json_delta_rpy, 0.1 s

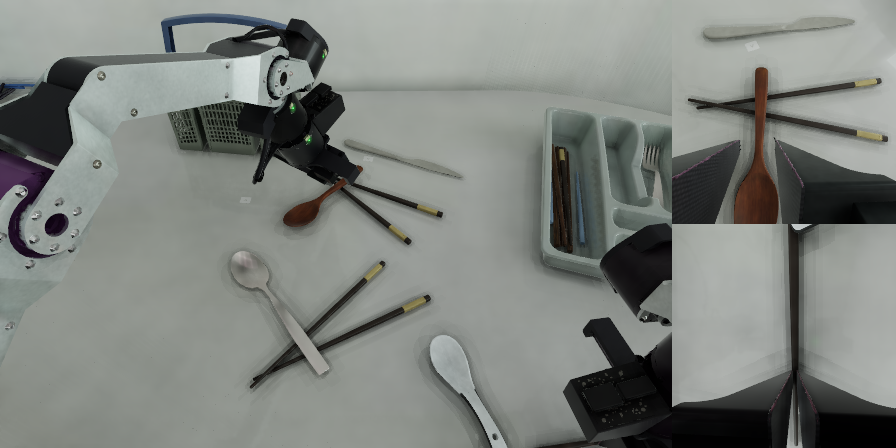R 171 -270 13, 1 -2 -100, 99 13 1, 4. L 529 21 59, 37 -31 -88, -64 -77 0, 25. Camera 28 -1 467, 70 0 -72, 0 -100 0

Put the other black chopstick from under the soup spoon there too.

{"right": {"position": {"x": -1.6, "y": -13.6, "z": 0.3}, "rotation": {"roll": -0.5, "pitch": 0.1, "yaw": -0.5}, "grip": 0.00}}
